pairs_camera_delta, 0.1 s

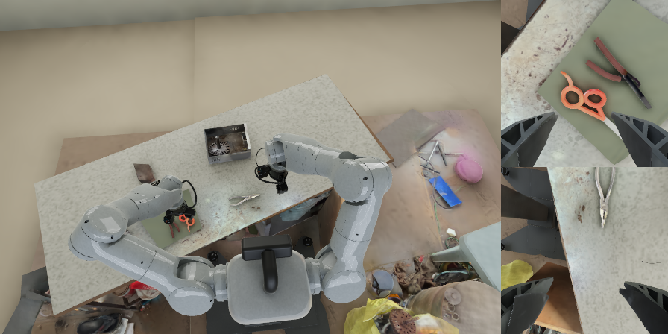R 111 59 1194, 2 47 88, -23 -86 46, 78. L -283 200 1251, 1 46 89, -94 -31 17, 60. Camera 1282, -1 -46 -89

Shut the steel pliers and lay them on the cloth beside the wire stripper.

R: position x=+36 y=-22 z=-34 rotation rx=+0.5 ry=+0.0 rz=+0.3 grip=+1 | L: position x=+0 y=+0 z=+0 rotation rx=+0.0 ry=+0.0 rz=+0.1 grip=+1
